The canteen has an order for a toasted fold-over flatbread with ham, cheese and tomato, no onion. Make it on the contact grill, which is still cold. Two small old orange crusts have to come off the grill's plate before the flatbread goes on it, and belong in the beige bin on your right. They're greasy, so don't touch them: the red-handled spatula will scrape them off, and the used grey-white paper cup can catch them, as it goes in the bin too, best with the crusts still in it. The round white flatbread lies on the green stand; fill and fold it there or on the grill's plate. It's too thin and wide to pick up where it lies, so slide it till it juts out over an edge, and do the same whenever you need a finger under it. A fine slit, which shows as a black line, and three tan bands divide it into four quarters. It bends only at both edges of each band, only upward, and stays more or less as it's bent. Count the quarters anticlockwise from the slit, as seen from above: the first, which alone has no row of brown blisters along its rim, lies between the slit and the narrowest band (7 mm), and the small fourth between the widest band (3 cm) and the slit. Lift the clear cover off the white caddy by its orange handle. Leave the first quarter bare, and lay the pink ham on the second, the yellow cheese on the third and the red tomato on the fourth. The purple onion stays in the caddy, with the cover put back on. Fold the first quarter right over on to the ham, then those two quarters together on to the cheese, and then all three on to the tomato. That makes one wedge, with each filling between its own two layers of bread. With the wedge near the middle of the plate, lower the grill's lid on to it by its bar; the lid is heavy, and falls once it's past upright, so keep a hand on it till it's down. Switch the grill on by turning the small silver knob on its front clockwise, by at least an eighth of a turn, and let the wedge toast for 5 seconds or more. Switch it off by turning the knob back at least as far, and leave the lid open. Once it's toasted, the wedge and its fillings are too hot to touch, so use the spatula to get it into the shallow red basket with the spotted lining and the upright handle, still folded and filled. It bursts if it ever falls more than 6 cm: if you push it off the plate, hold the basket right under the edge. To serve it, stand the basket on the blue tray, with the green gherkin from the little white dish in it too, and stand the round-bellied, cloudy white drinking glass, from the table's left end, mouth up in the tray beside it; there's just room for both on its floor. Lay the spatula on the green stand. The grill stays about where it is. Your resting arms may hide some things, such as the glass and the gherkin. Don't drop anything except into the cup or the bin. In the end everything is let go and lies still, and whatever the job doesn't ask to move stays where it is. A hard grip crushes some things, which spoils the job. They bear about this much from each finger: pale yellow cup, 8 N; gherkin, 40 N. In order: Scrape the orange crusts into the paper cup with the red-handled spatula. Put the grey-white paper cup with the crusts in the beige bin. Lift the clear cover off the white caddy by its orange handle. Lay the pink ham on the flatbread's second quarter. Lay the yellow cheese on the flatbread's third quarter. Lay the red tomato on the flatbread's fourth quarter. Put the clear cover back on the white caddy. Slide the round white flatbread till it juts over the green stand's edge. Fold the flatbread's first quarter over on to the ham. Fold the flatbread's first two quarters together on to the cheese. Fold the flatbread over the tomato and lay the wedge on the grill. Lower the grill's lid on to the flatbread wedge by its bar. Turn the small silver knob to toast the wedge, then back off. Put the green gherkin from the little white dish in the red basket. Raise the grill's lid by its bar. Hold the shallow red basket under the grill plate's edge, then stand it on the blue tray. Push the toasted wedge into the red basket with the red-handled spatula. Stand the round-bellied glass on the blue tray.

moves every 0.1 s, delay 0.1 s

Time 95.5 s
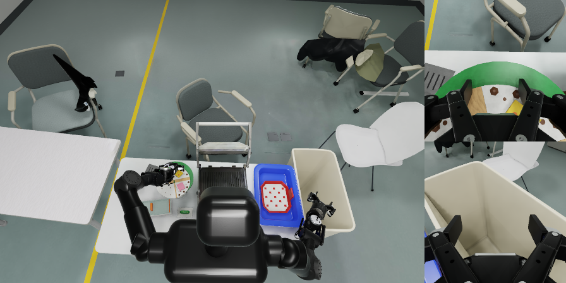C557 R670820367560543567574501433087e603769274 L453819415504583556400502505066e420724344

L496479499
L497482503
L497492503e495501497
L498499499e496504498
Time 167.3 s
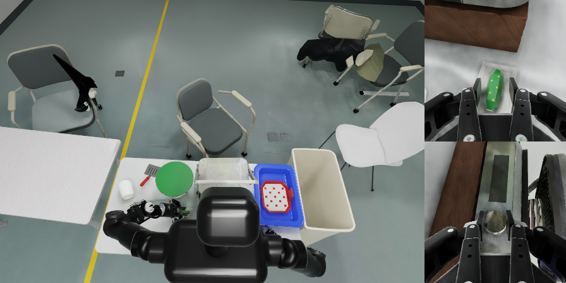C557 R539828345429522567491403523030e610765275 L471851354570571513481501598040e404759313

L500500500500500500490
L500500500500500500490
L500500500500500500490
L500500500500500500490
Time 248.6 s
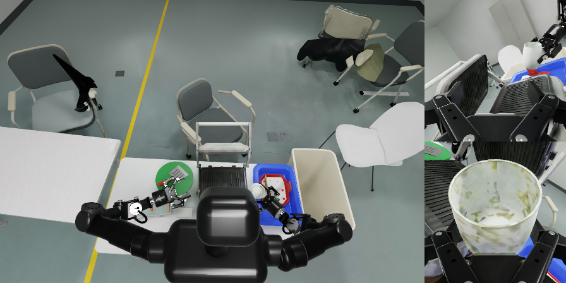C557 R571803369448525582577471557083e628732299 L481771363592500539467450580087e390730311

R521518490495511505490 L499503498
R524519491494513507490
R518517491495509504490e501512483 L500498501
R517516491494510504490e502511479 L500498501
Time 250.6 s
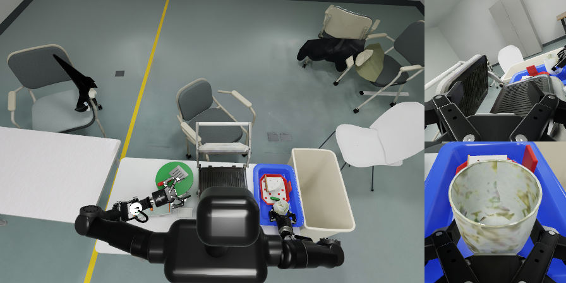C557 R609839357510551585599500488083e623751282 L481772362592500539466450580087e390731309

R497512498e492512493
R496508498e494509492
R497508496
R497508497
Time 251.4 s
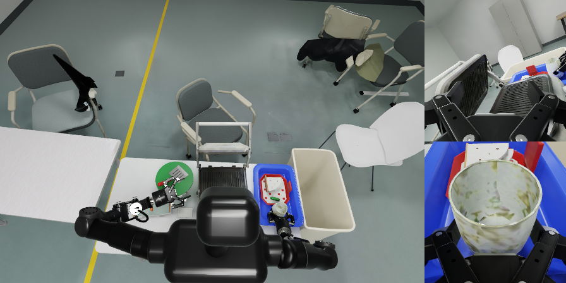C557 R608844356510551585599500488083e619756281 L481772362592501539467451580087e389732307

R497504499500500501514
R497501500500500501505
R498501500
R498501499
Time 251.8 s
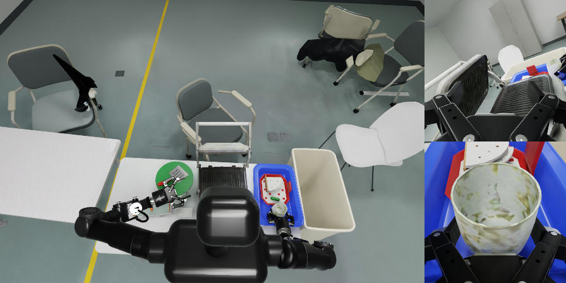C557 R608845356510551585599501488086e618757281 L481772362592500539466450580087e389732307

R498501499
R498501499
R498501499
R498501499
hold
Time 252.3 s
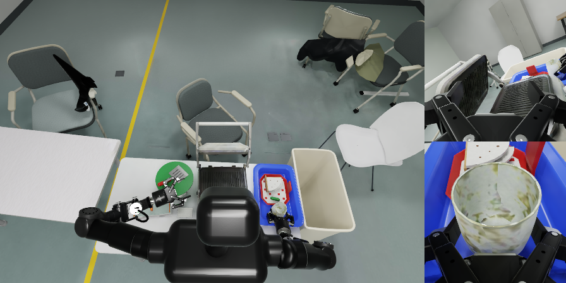C557 R608845356510551585599501488086e618756280 L481772362592500539466450580087e389732307

hold
hold
R499494490
R498487480
R502481476
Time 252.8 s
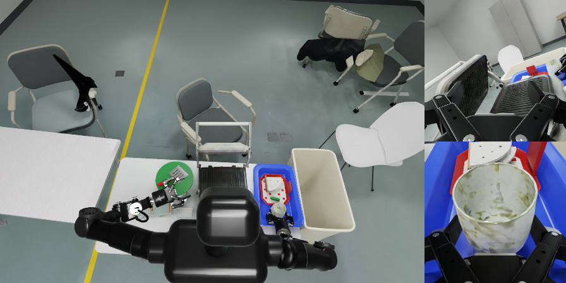C557 R606843353509551585599502488086e620754278 L481772362592500539466450580087e389732307

R503479477
R503470480e515476480
R502461481e516470478
R504463483
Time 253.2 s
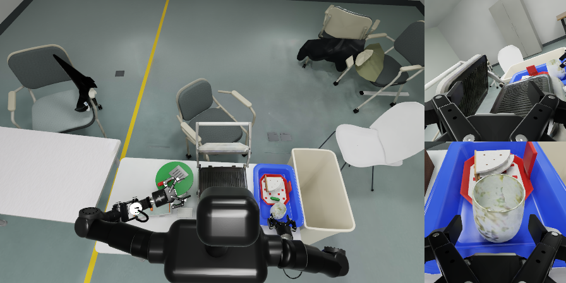C557 R605830345509551586599502488086e625746273 L481772362592500539466450580087e389732307

R504469486
R504483493
R504495498e501496494
R503499501e499501494
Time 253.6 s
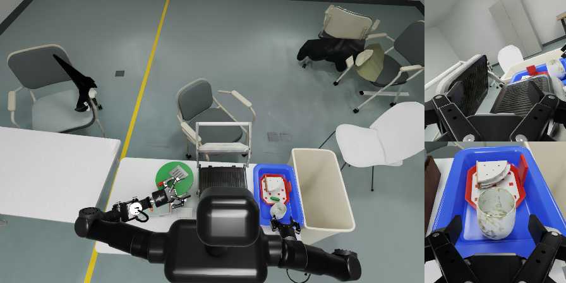C557 R606822342510551585599501488086e629738269 L481772362592500539466450580087e389732307

hold
hold
hold
hold
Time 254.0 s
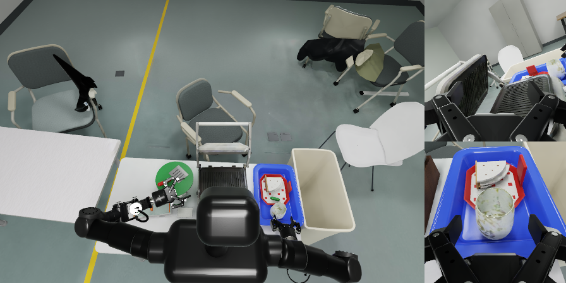C557 R606823341510552585599501488086e629738268 L481772362592500539466450580087e389732307

hold
hold
hold
hold
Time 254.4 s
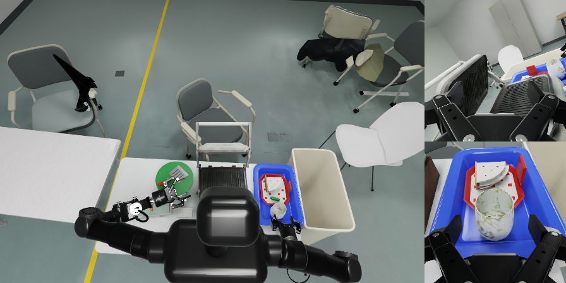C557 R606822341510551585599501488086e629738268 L481772362592500539466450580087e389732307

hold
hold
hold
hold
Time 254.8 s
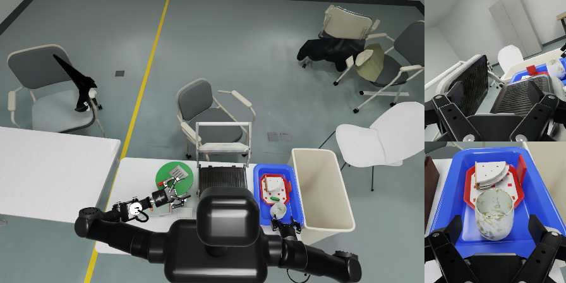C557 R606822341510551585599501488086e629738268 L481772362592500539466450580087e389732307

hold
hold
hold
hold
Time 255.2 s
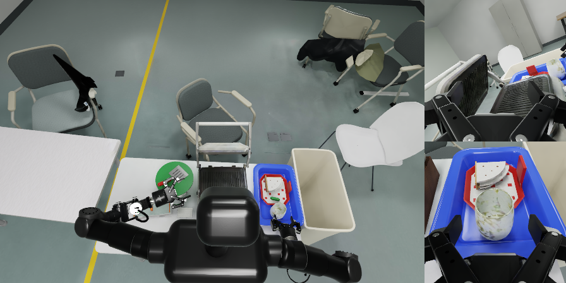C557 R606822341510551585599501488086e629738268 L481772362592500539466450580087e389732307

done
